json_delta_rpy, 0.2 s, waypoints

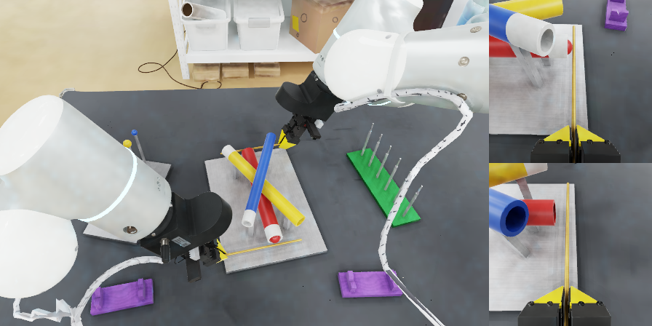R 728 -76 33, -9 46 -88, 98 19 0, 3. L 454 69 39, 8 -47 -88, -98 -19 1, 4. Camera 183 23 592, 66 -1 -75, -2 -100 -1

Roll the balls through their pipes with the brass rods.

{"right": {"position": {"x": 0.0, "y": 0.0, "z": -0.1}, "rotation": {"roll": 0.0, "pitch": -0.1, "yaw": 0.0}, "grip": 0.00}, "left": {"position": {"x": 0.2, "y": 0.2, "z": 8.1}, "rotation": {"roll": 0.1, "pitch": -0.1, "yaw": 0.1}, "grip": 0.00}}
